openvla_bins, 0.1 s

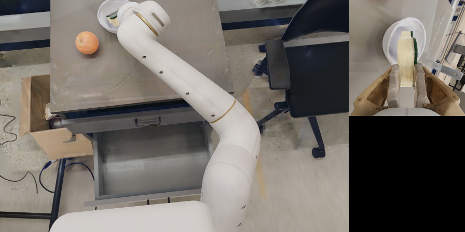R -149 -311 937, -31 -39 87, -38 -79 -49, 17. Camera 929, 0 -30 -95

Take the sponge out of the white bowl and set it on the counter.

130 137 122 137 125 133 0
